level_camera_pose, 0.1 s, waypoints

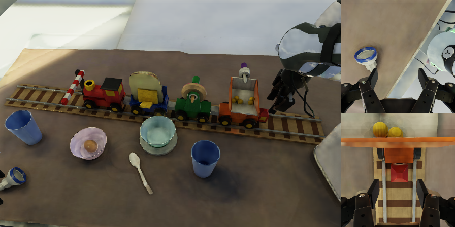R 314 592 516, -20 98 3, 18 1 98, 56. L -463 599 241, -4 99 -9, 38 -7 -92, 77. Camera 705, -2 77 63, 100 3 0
R578648379480598503518501598056 L384650310496599491538493408077

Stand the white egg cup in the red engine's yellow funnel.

R578648379480598503518500598056 L387655328459582461537476410076
